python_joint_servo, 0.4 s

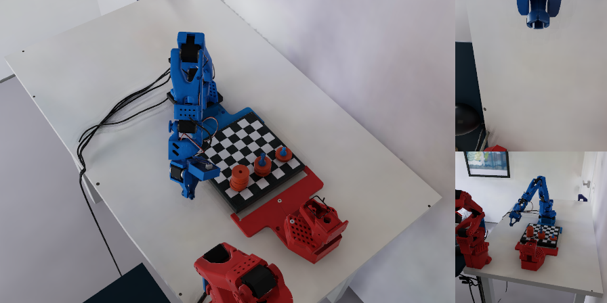R joints 42 12 37 3 -40, 195 -174 78, 48 -40 -78, 4 90 -43, 8. Camera 630 -405 931, -45 35 -82, 60 80 1
arm.servo_j([0.725, 0.209, 0.641, 0.060, -0.696])
arm.gripper.move(0.008)

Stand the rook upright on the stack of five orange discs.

arm.servo_j([0.573, 0.051, 0.930, -0.292, -0.974])
arm.gripper.move(0.002)
